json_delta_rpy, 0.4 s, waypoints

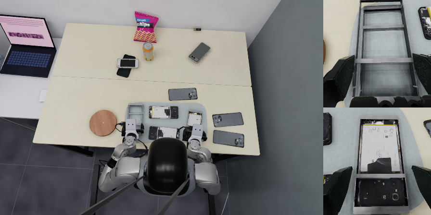R 220 -139 36, 74 -8 -66, -9 -100 2, 82. L 229 178 31, 76 6 -64, 7 -100 -1, 76. Camera -22 26 1009, 34 1 -94, 7 -100 1

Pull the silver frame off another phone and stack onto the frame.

{"right": {"position": {"x": 2.8, "y": 2.4, "z": 3.6}, "rotation": {"roll": 1.1, "pitch": -0.9, "yaw": -0.4}}, "left": {"position": {"x": -4.7, "y": -5.0, "z": -4.2}, "rotation": {"roll": -0.5, "pitch": 0.8, "yaw": -1.2}, "grip": 0.75}}
